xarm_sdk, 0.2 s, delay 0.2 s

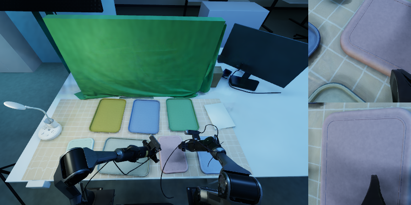R 257 -241 60, 28 38 -88, 11 -93 -36, 58. L 236 -72 63, 35 -57 -75, -83 -55 4, 0. Camera -43 -36 870, 63 -2 -78, 0 -100 2
right.set_servo_cartesian([256.8, -241.3, 59.6, -157.7, -17.7, -0.4])
right.set_gripper_position(496)
left.set_servo_cartesian([235.8, -71.5, 62.9, 177.1, -41.8, -54.3])
left.set_gripper_position(0)

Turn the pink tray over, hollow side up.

right.set_servo_cartesian([256.7, -241.3, 59.6, -157.7, -17.7, -0.3])
right.set_gripper_position(489)
left.set_servo_cartesian([230.0, -73.4, 50.9, 182.1, -43.8, -71.7])
